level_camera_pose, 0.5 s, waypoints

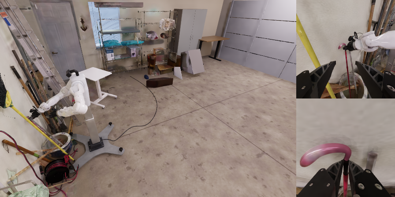R -1481 1202 1363, -75 50 -43, -45 9 89, 12. L -1156 1076 1306, -93 31 19, 20 1 98, 59. Camera 1974, 0 54 84, 100 0 0
R130800591425550457455509589012 L211769577407531519520501598059

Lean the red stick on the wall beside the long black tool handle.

R147752591421543456453505588000 L211769577407531519520500598060
